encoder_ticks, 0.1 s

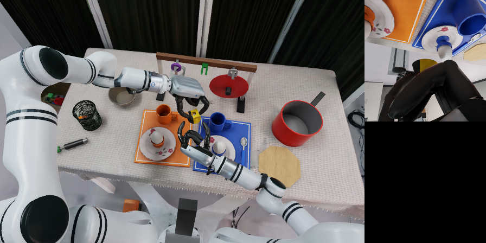R joints 6 -122 49 -73 157 49 -69, 359 13 158, 97 10 -21, -12 99 -6, 56, tips -26 92 124, -40 138 137, -37 79 86, -44 88 62, -63 86 55. L joints -79 -75 7 -65 121 52 -63, 384 18 172, -57 -33 -75, 44 -90 5, 32, tips 5 93 116, 25 120 142, 24 83 82, 40 84 70, 57 81 61. Camera 5 1 834, 47 7 -88, 15 -99 0
2121,665,2610,1222,3833,2600,1258,56,-26,92,124,-40,138,137,-37,79,86,-44,88,62,-63,86,55,1145,1196,2132,1313,3429,2643,1331,32,5,93,116,25,120,142,24,83,82,40,84,70,57,81,61

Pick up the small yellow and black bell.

2145,666,2623,1228,3837,2586,1272,63,-26,93,124,-40,137,137,-37,79,86,-44,88,62,-63,86,55,1145,1197,2132,1313,3429,2643,1331,0,5,93,116,25,120,142,24,83,82,40,84,70,57,81,61
